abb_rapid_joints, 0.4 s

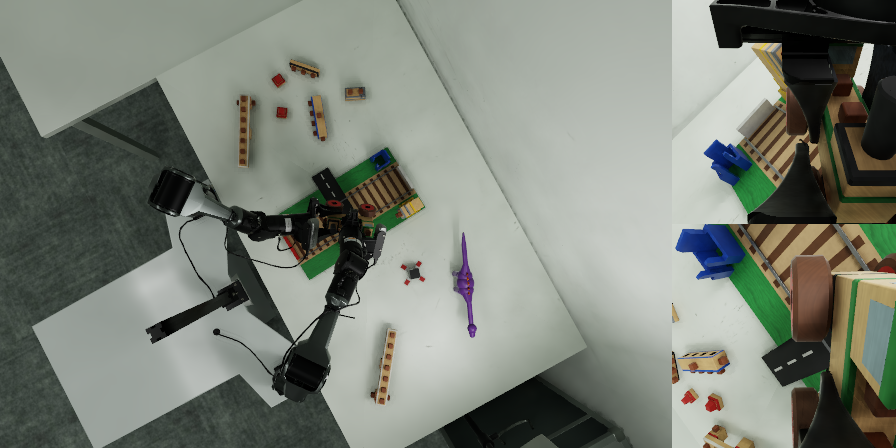R joints 36 111 -85 18 42 62, 358 24 126, 25 45 -86, -52 -69 -51, 31. L joints -52 92 -34 -45 -40 61, 324 45 132, 85 -37 -37, -52 -68 -52, 56. Camera 294 -5 1331, 2 4 -100, 88 -47 0
T_ROB_R: MoveAbsJ [36.4,110.7,-85.0,18.1,42.4,62.2], vmax, fine, tool0;
T_ROB_R: g_MoveTo 31.2;
T_ROB_L: MoveAbsJ [-51.9,92.1,-33.7,-45.4,-40.2,60.8], vmax, fine, tool0;
T_ROB_L: g_MoveTo 56.0;

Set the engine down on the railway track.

T_ROB_R: g_MoveTo 0.0;
T_ROB_L: MoveAbsJ [-51.3,93.4,-35.2,-44.2,-40.4,59.8], vmax, fine, tool0;
T_ROB_L: g_MoveTo 55.3;
